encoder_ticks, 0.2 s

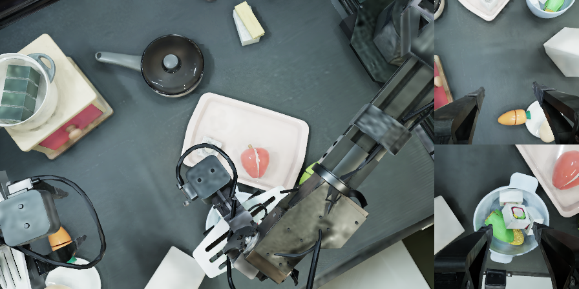R joints 21 28 -13 -11 77 107, -141 -13 103, 18 2 -98, 13 -99 0, 46. L joints -6 -35 49 2 43 -3, -21 193 179, -4 -53 -84, -100 8 0, 59. Camera -113 7 723, 15 -8 -98, -48 -88 0
2283,2361,1896,1925,2929,3267,46,1976,1647,2602,2075,2541,2014,59

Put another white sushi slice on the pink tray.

2267,2384,1927,1942,2891,3251,46,1976,1647,2602,2075,2541,2014,59
